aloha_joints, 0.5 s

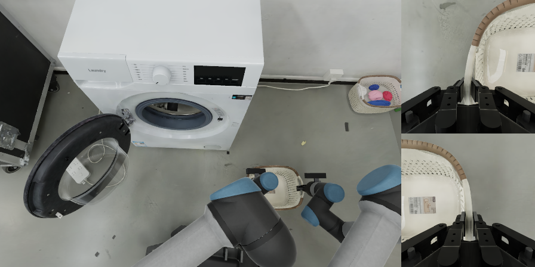R joints -218 -2 99 -195 -83 -41, 499 -440 166, 18 0 -98, 5 -100 0, 10. L joints -233 -3 78 -158 -86 -56, 482 -144 163, -1 13 -99, 5 -99 -13, 8. Camera 347 101 1374, 34 2 -94, 5 -100 0
[-4.071, -0.058, 1.355, -2.760, -1.501, -0.984, 0.09, -3.813, -0.029, 1.727, -3.401, -1.457, -0.713, 0.12]

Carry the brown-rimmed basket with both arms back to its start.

[-4.058, -0.137, 1.438, -2.767, -1.501, -0.973, 0.01, -3.795, -0.103, 1.802, -3.404, -1.458, -0.702, 0.00]
